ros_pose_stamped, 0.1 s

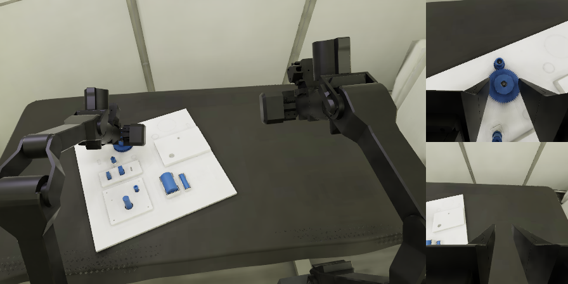R 347 -253 271, 76 -1 -65, -1 -100 0, 24. L 524 188 49, 61 -10 -79, -17 -99 0, 42. Camera -119 0 707, 66 -10 -75, -15 -99 0
right_pose: {position: {x: 0.3470, y: -0.2526, z: 0.2715}, orientation: {x: 0.908, y: -0.004, z: 0.419, w: 0.001}}
right_gripper: {position: 0.0238}
left_pose: {position: {x: 0.5241, y: 0.1880, z: 0.0487}, orientation: {x: 0.943, y: -0.079, z: 0.323, w: 0.027}}
left_gripper: {position: 0.0420}

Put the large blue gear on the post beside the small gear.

right_pose: {position: {x: 0.3470, y: -0.2526, z: 0.2712}, orientation: {x: 0.908, y: -0.004, z: 0.418, w: 0.001}}
left_pose: {position: {x: 0.5226, y: 0.1894, z: 0.0547}, orientation: {x: 0.942, y: -0.079, z: 0.324, w: 0.028}}
left_gripper: {position: 0.0419}
